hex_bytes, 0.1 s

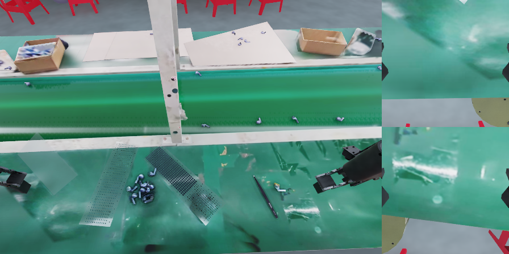R 358 476 156, 0 100 2, 98 0 18, 78. L -468 480 149, -2 100 -6, 100 2 -1, 78. Base. Camera 613, -1 81 58, 100 1 0

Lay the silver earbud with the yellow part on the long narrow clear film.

8527AE84780D8016AB000800800800800800800000800800800
